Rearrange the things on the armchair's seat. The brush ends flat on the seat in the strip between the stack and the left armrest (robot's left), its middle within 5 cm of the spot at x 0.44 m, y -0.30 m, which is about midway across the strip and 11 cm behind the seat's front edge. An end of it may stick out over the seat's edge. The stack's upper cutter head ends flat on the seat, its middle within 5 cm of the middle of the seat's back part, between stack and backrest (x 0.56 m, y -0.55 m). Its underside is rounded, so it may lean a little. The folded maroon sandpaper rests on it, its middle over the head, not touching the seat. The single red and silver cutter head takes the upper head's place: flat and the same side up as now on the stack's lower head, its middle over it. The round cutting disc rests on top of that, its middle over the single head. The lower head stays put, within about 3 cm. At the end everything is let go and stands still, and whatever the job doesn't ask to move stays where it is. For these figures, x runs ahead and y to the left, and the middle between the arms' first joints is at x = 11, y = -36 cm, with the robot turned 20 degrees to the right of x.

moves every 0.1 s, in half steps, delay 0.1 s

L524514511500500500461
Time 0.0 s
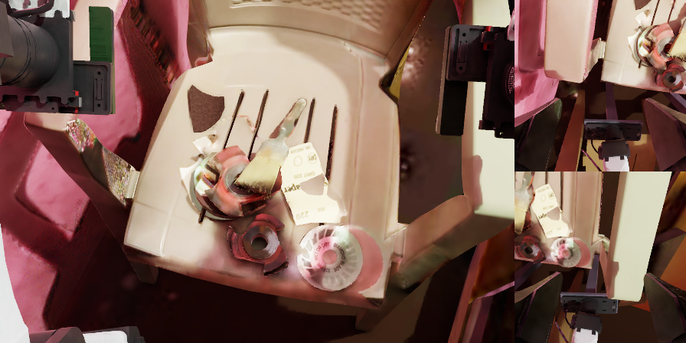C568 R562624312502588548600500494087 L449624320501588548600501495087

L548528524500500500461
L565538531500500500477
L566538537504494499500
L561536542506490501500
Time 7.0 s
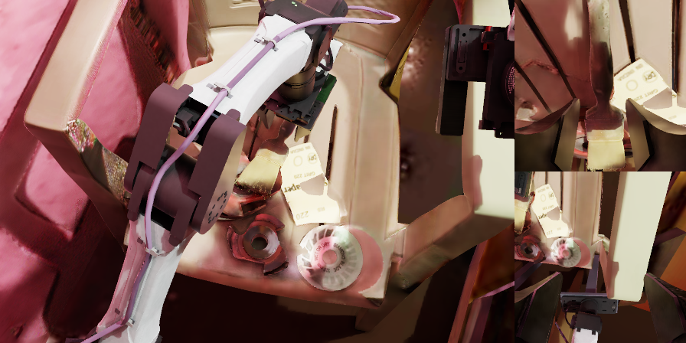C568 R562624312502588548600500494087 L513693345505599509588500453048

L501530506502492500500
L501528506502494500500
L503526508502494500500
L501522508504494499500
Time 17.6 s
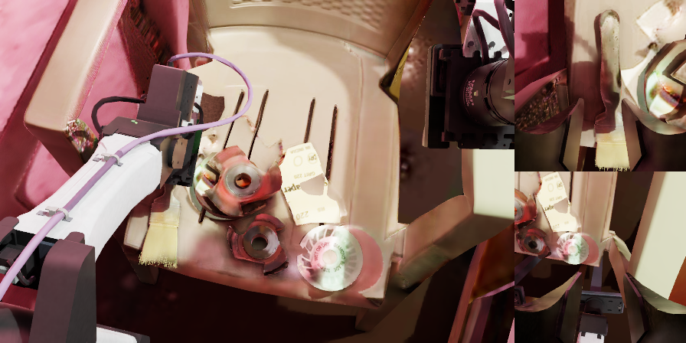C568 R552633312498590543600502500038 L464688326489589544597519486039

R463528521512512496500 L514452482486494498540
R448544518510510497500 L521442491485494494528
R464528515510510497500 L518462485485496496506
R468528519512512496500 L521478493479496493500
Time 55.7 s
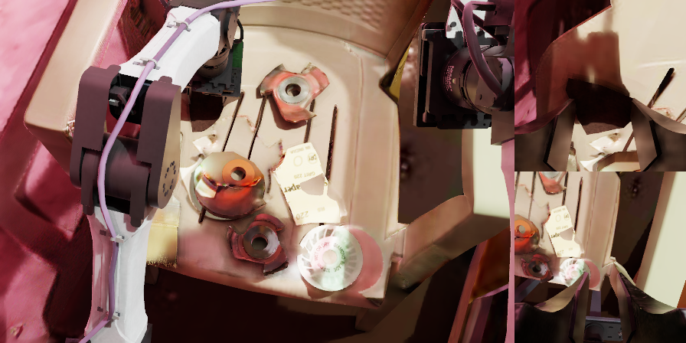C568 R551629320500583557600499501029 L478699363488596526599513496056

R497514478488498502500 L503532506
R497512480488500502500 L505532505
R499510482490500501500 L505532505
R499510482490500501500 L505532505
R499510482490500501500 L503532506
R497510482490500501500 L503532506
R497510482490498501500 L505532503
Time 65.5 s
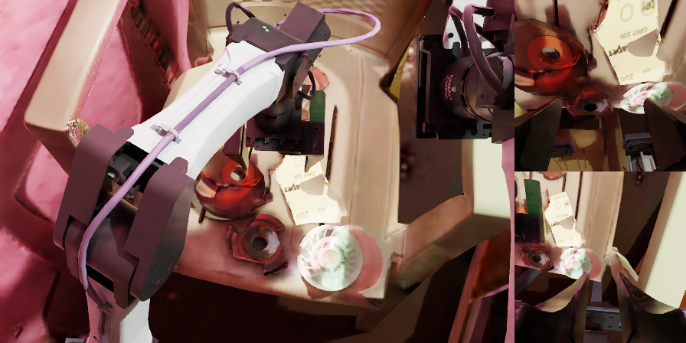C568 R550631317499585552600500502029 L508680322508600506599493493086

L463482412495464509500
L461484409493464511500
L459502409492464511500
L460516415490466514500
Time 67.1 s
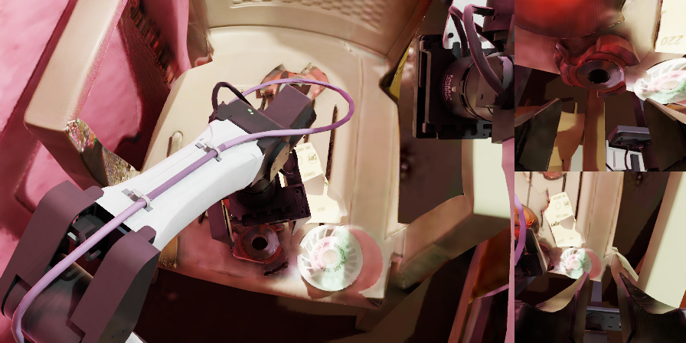C568 R550631317499585552600500502029 L502689298503600498598498519086

L483514494501494506500
L483510494501494508500
L483510492501494508500
L483510492499494508500
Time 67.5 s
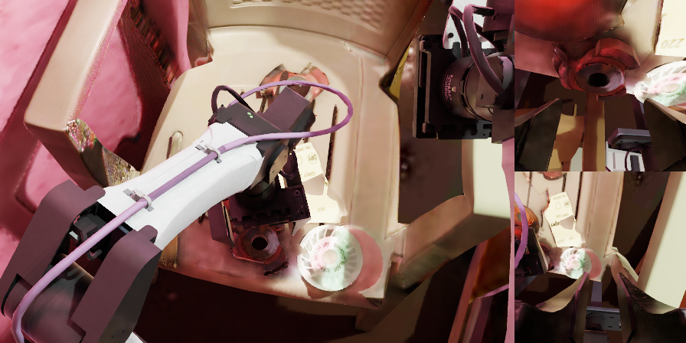C568 R550631317499585552600500502029 L502689298503600499598497519086

L480510491499494508500
L480510491499492508500
L480510491499494508500
L480510491499494508500
L480510491499494508500
L480510491499494508500
L480510491499494508500
L483506494501494508500
L488502498501494506500
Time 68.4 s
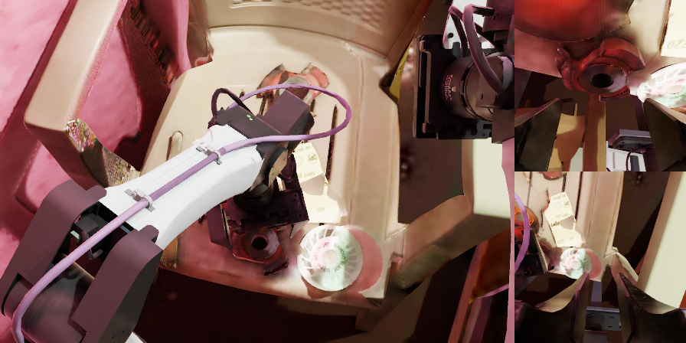C568 R550631317499585552600500502029 L501690297502600498598499519086

L492498501
L494498499
L496498499
L496498499
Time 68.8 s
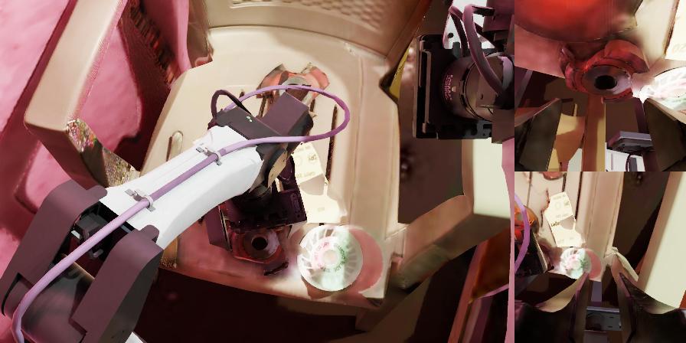C568 R550631317499585552600500502029 L500691297500600499598500521086

L496498499
L496498499
L494498499
L496498499
L496498499
L495498497
L496498499
L496498499
L493514495
L491526493
L491526495
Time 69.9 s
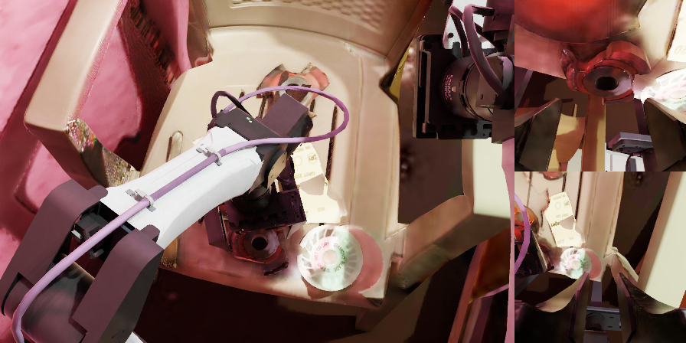C568 R550631317499585552600500502029 L500692297500600498598501521086

L498526502
L501526508
L501528504
L499524504
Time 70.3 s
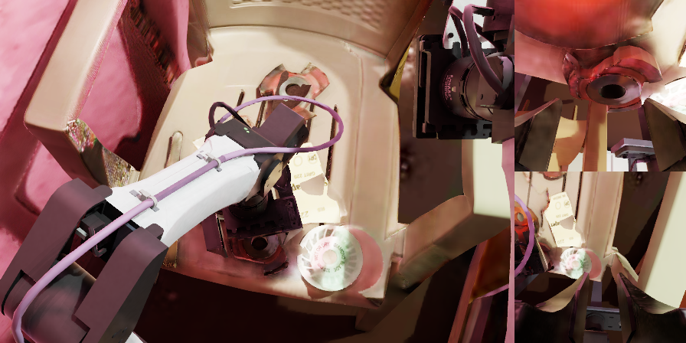C568 R550631317499585552600500502029 L499695296500600499598501521086

L499522504
L499522504
L498526502
L498522502
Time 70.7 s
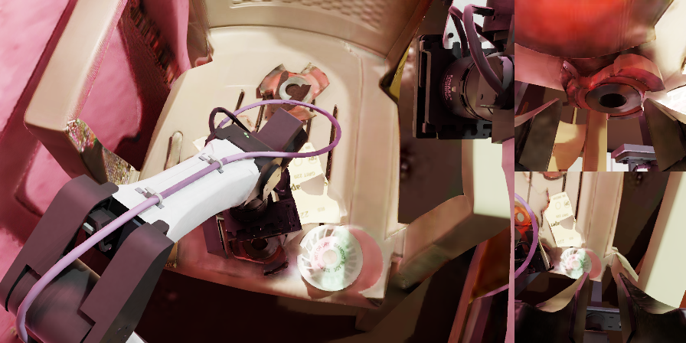C568 R550631317499585552600500502029 L499698296500600499598500521086

L498518502
L498516502
L498512502
L496512501
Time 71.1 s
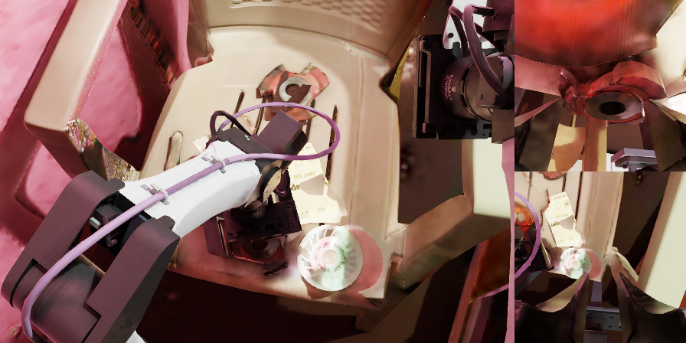C568 R550631317499585552600500502029 L499700296500600499598500521086

L496510501500500500460
L496508501498500500460
L496506501498500500460
L498506500498500500460
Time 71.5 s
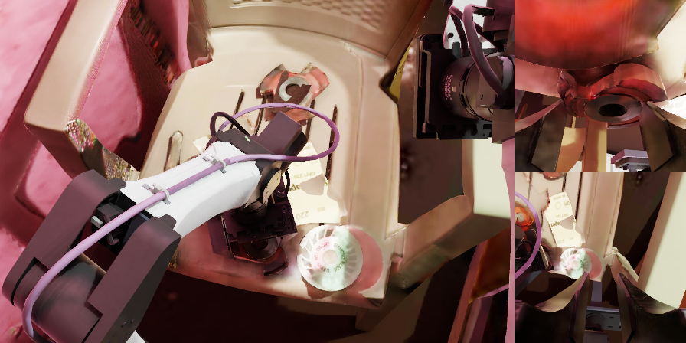C568 R550631317499585552600500502029 L499700296500600500598500521073

L498506500498502500460
L498506500
L498506500
L498506500
L498506500
L498506498
L500506498
L500506498
L500506498
L500470498
L500434498
L498400502
L499368508
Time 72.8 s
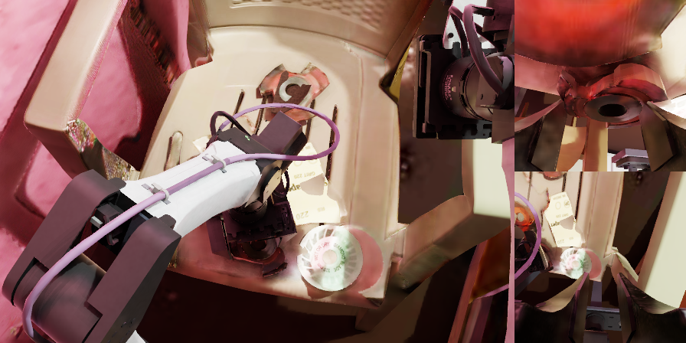C568 R550631317499585552600500502029 L498699296498600498598502521073

L493372535503502495490
L477388554503500493490
L467412551
L461438554
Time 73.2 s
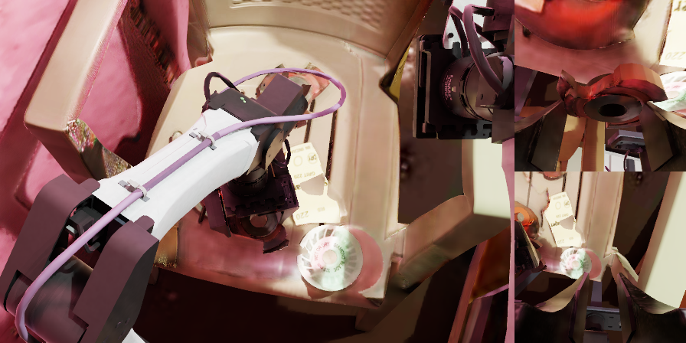C568 R550631317499585552600500502029 L498686303499600500597501523073

L466458557496508499490
L467470563496508499490
L468482571500508498490
L470488571501508496490
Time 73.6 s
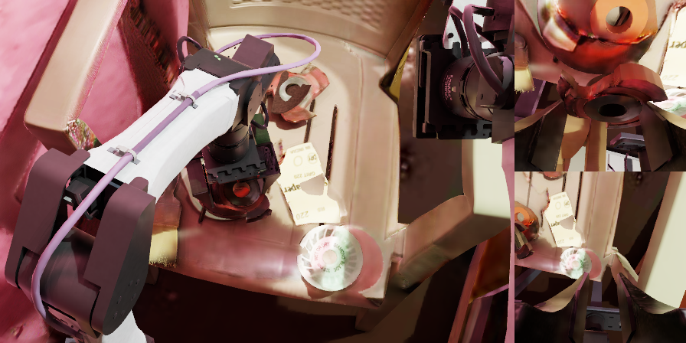C568 R550631317499585552600500502029 L492685314498600498597503524073

L478488560501508496490
L490500540503508493490
L499506524505506493490
L506508515507506493490
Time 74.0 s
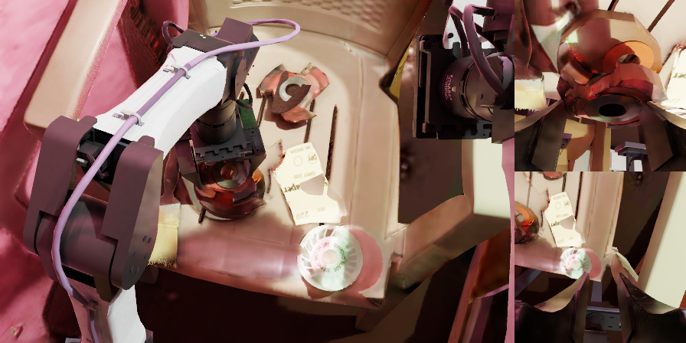C568 R550631317499585552600500502029 L487689321497600496597504523073

L505510509505504493490
L505510503503504495490
L505506503501502496490
L505502505503502495490
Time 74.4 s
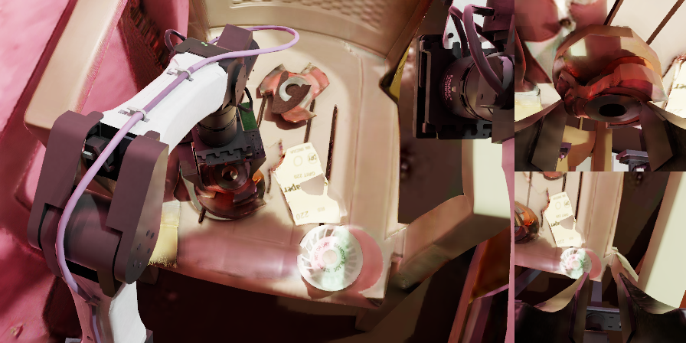C568 R550631317499585552600500502029 L487693322497600497598503522073

L505502505503502493490
L505500503503502493490
L505498503503502495490
L505502503503502495490
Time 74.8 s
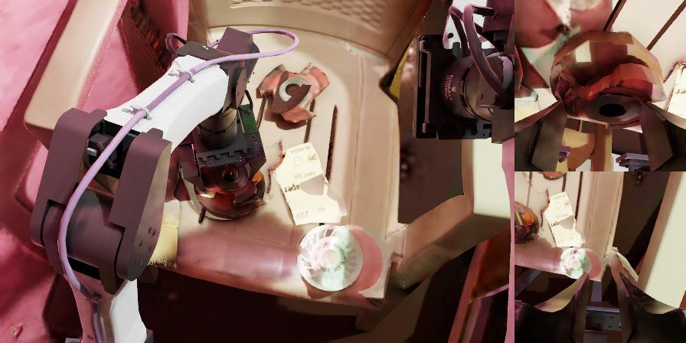C568 R550631317499585552600500502029 L487695322497600498598503522073

L505506503503502495490
L504506501501502496490
L504506499
L504506499501502496515
L504506499501502496515
L502506500501502496514
hold
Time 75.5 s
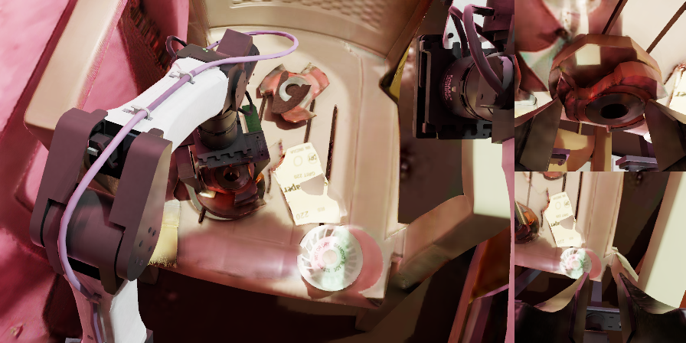C568 R550631317499585552600500502029 L487696323498600499598502522086

L504498501
L504498499
hold
L502498500
L502498498
L502498498
L502496498
L502498498
L502498498
L502498498
L502498498
L502496498
L502496498
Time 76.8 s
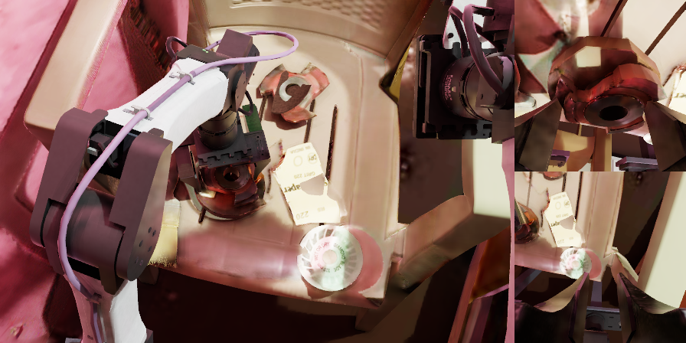C568 R550631317499585552600500502029 L488696323498600499598502521086

L502498498
L502496498
L502496500
L504496499
L504496499
L502496500
L502496500
L504496499
L502496500
L502496500
L502496500
L502496500
L504496499
L502496500
hold
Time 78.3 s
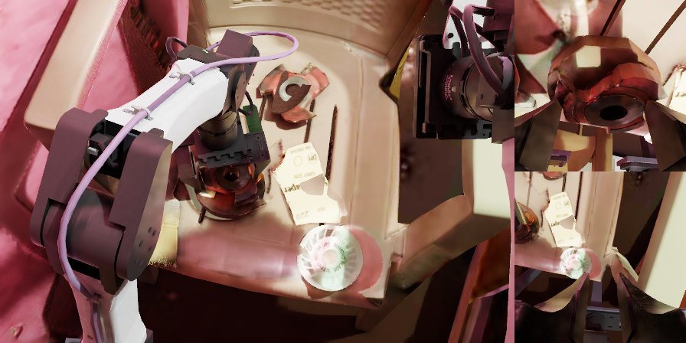C568 R550631317499585552600500502029 L488696323499600499598502521086

hold
R484520486500500500493 L500474500
R467540470500500500493 L500452500
R456554460502500500495 L500430500
R464526475510502499500 L500430502
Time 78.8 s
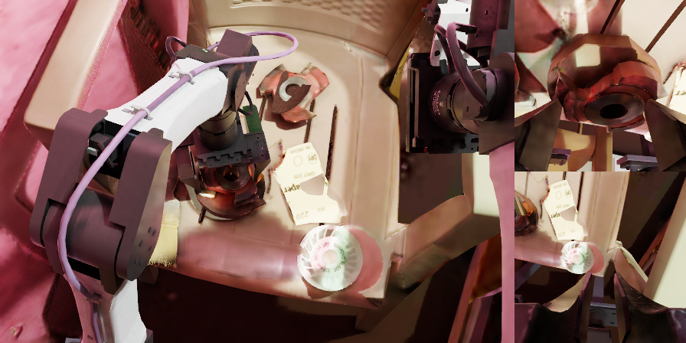C568 R547637313497588547600501504023 L488695323499600498598502521086

R469518484516506496500 L499420504
R470526488516510496500 L494412501
R460544477514508496500 L492404503
R474528486514510498500 L492418499
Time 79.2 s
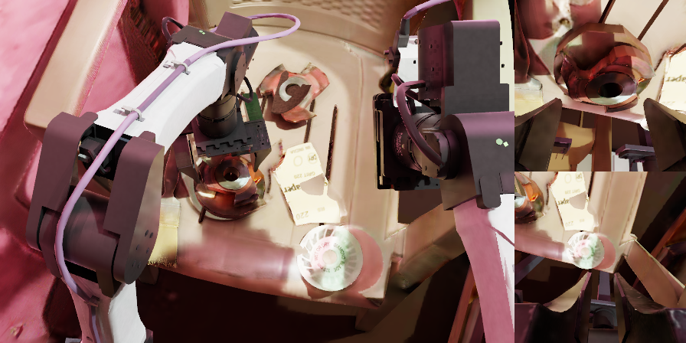C568 R540645306496589546600501506023 L488687324499600499598501521086

R478526489516512498500 L486418500508508499500
R476532489516512498500 L480416503512514498500
R468548476514510498500 L477406511518520499500
R478532487512510498500 L482418513518516499500
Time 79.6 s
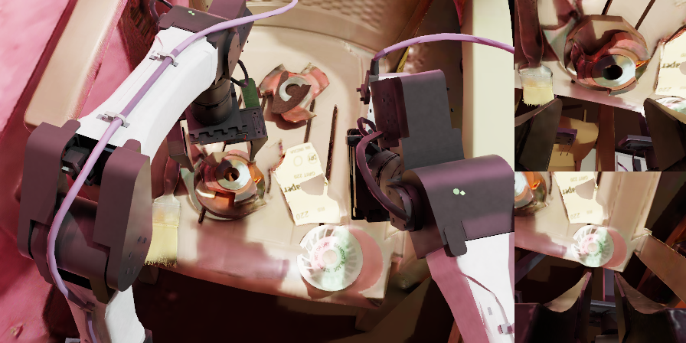C568 R533655299497589546600500507023 L486678326500600502599499517086

R487524494517506494500 L474414518520520501500
R488522500518502487500 L467410521522524501500
R489526495518498485500 L465410525522524501500
R494518499519494479500 L462402530527524502500
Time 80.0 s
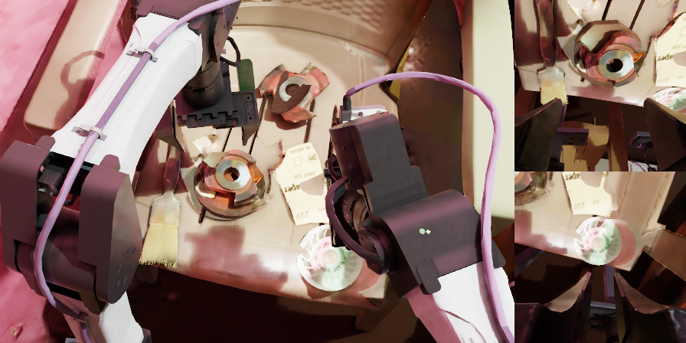C568 R530660295498588547599497510023 L483670330502600509600497508086

R501514504521490475500 L462398528529528502500
R501508506521490475500 L465404525527526502500
R505510505520488473500 L461402526529526502500
R505510503522486471500 L461398526529528502500
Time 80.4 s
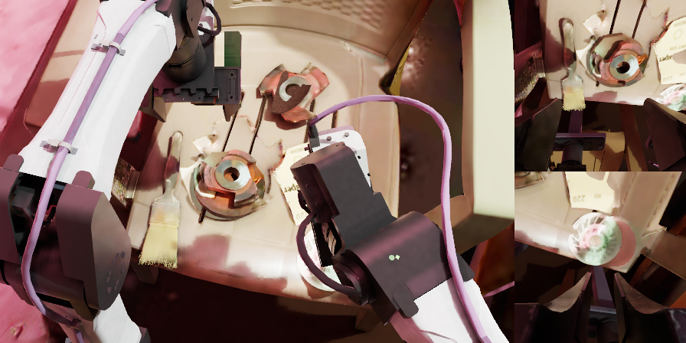C568 R528665292503587550597485519023 L478659335504598521600496496086

R507510503520486473500 L467404523527526502500
R507510505520484471500 L469400523528528500500
R509508507522482469500 L471398522528530500500
R507508505520482471500 L473404520526528500500
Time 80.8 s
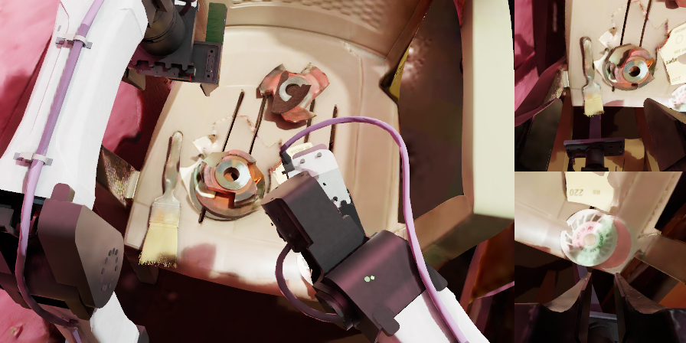C568 R527670290509584554591471530023 L472647341507594532598499483086

R508510503522480467500 L483430510520520499500
R508514503523476464500 L496460501512514498500
R508518499523472460500 L503476493506508499500
R510520499522472458500 L503476495506504499500
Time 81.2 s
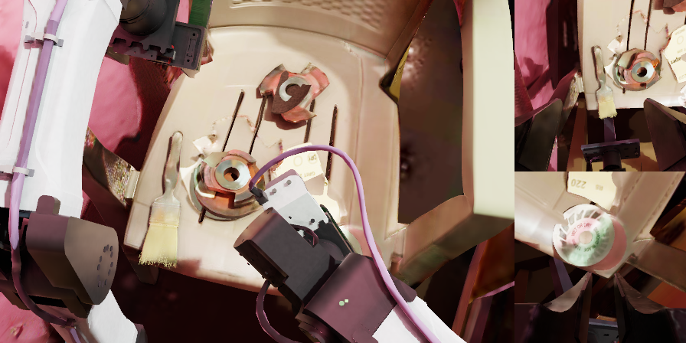C568 R527674287513580558581457541023 L469641343509592537597500476086

R508518501524472458500 L503476495506502499500
R508520501524472456500 L504476497506502499500
R508518501524472456500 L504476497508502497500
R508518501524472458500 L504476499508502497500
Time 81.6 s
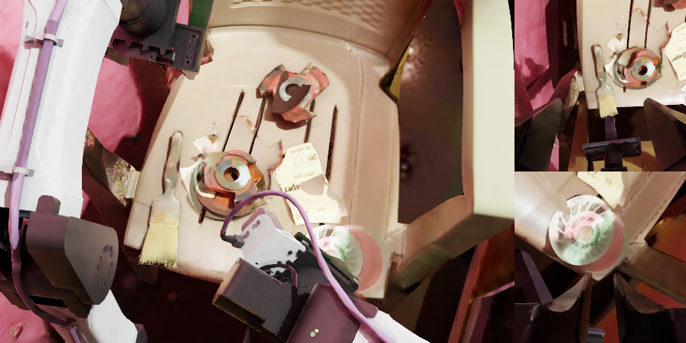C568 R527681283517574566559439553023 L469641343509593536597500475086

R508516501526470458500 L504476499508502497500
R508518499527470460500 L502476500508500499500
R506516499525470460500 L502476500508500499500
R504516499525470462500 L502476500508500499500
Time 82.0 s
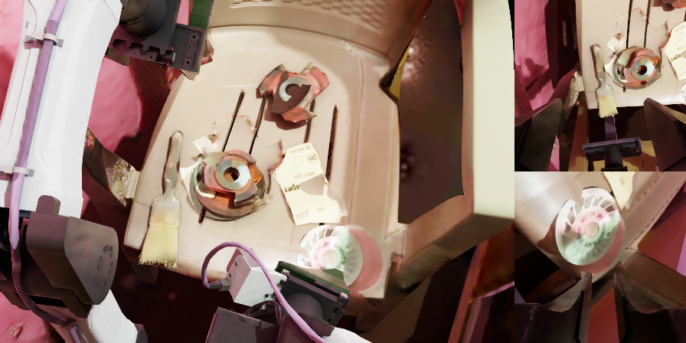C568 R527686281519567572536427559023 L470641343510593536597500474086

R502526498524474470500 L502476500508500499500
R499530496523480477500 L502476500508500499500
R498520500520488487500 L502476500508500499500
R494516503520494499500 L502476500508500499500
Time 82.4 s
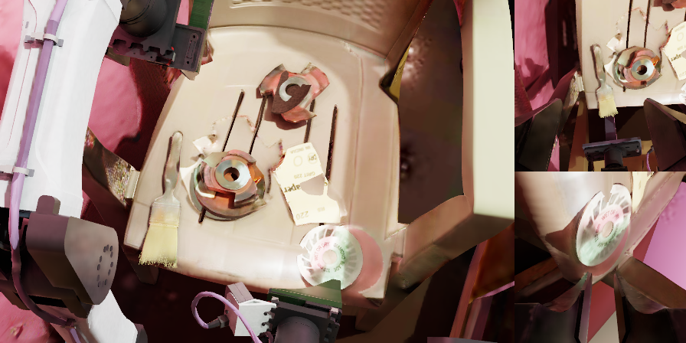C568 R527694278520560577510420559023 L470641343510593536597500474086

R495514505517498506500 L502476500508500499500
R499516504517498504500 L502480498506500499500
R501512504514498502500 L502486498
R501508504514498502500 L502494498
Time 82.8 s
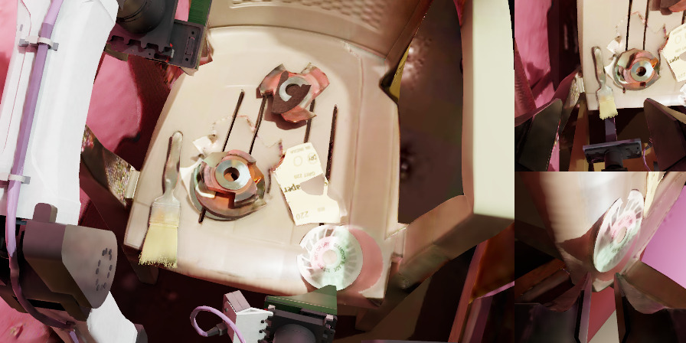C568 R526698277519559579511419558023 L470638343510591539597500474086

R501504504514498502500
R503504504512498502500
R503504506512498500500
R505502505512498500500
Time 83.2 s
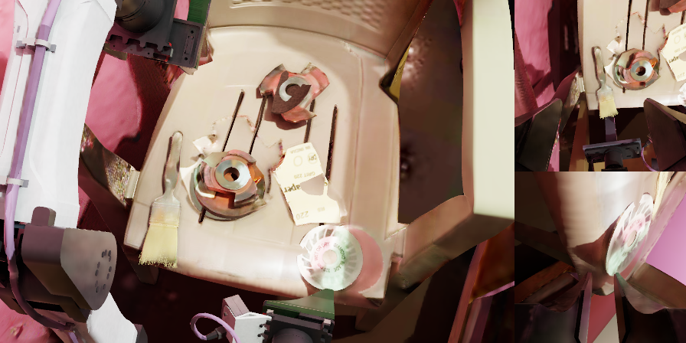C568 R526700276518558579512419557023 L470637343510591539597500474086

R505502503510498499500
R506502501506500501500
R508498501
R510496501
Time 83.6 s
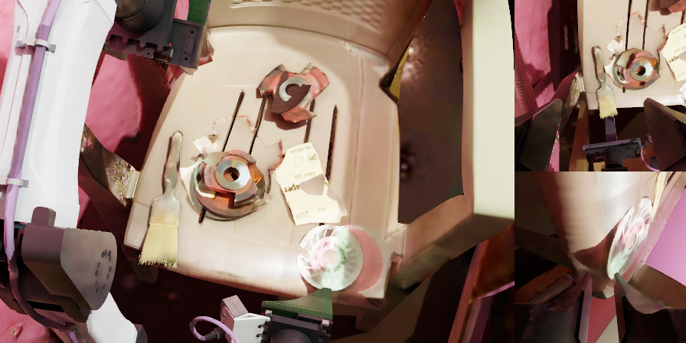C568 R525701277518556581512417555023 L470637343510591539597500474086

R510494503506498497500
R510494503505498495500
R510494503505498495500
R510494503505498495500
R510494503505498495500
R510494503505498495500
R510494503505498495500
R510494503505498495500
R510494503505498495500
R512496510501498496500
R513496518497498494500
R511496519
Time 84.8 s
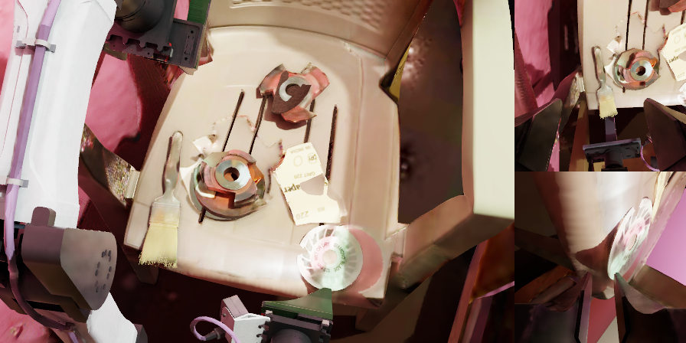C568 R526701277518556581512417555023 L470637343510591539597500474086

R501496520
R495496519
R497496519
R497496521
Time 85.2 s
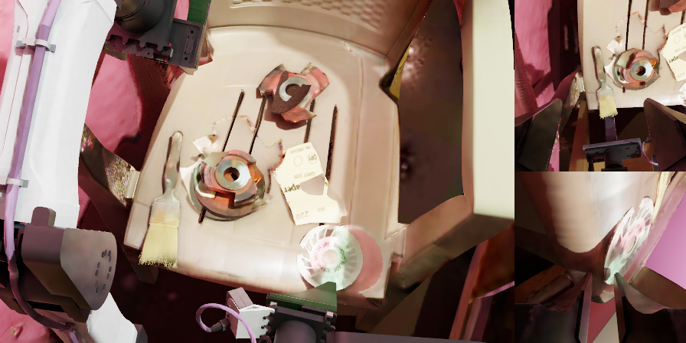C568 R528702280519557580511418556023 L470637343510591539597500474086

R495494521
R494494517
R494492515
R494494517
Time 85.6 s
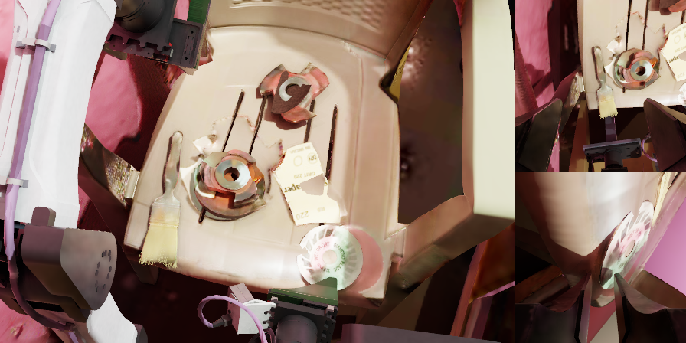C568 R528702281519558579509419558023 L470637343510591539597500474086

R496494515507500503477
R498494514507502505477
R496494513507502505489
R497502505501502506491
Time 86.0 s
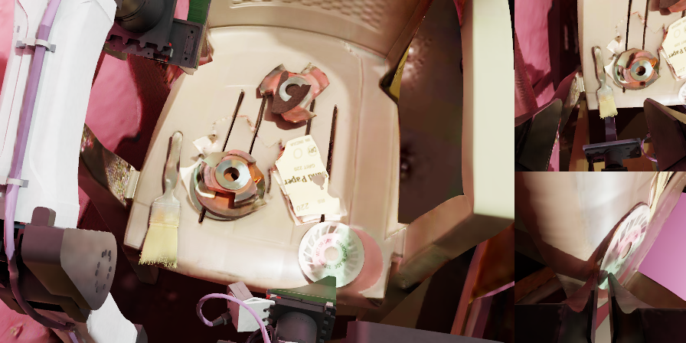C568 R528701283519556580507418556010 L470637343510591539597500474086

R496502503501502508491
R496502503501502508491
R496502503501502508491
R496502503499502508491
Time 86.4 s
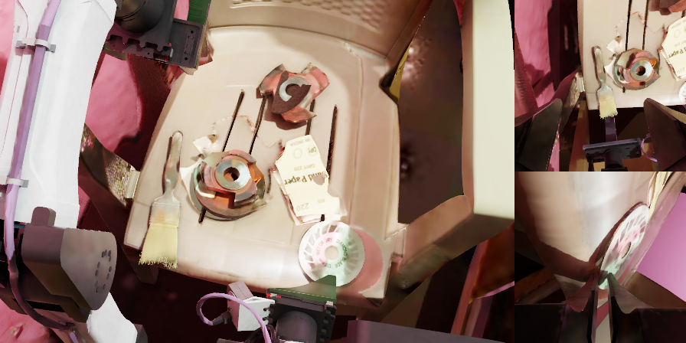C568 R528701283519556581507417556009 L470637343510591539597500474086

R496502501499502508491
R496502501499502508491
R494502501499504508491
R494502501499504508492
